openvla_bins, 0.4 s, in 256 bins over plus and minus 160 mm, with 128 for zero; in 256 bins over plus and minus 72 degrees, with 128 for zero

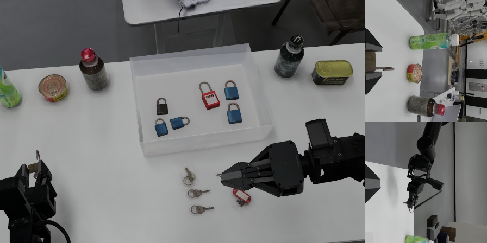R 84 101 641, -96 20 20, -9 -87 48, 0. L -332 108 809, -26 -64 72, 96 -25 13, 29. Camera 870, 0 -48 -88

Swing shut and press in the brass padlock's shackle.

128 128 128 128 128 128 0 207 122 96 134 154 174 42
